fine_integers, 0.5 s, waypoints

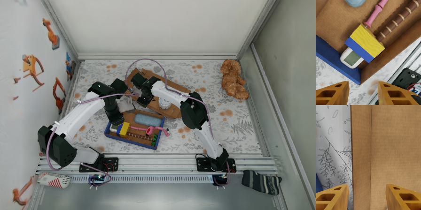R 360 74 66, 25 16 -95, 86 -50 14, 39. L 188 199 167, -1 -3 -100, -87 -49 2, 31. Camera -179 -1 946, 50 0 -87, 0 -100 0
35953,7397,6585,-26629,-15678,-4729,3916,18840,19871,16702,26881,-15753,93,3063

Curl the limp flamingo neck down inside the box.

34374,1867,13750,-28113,-12298,-4501,3010,18856,19859,16698,26880,-15753,116,2984
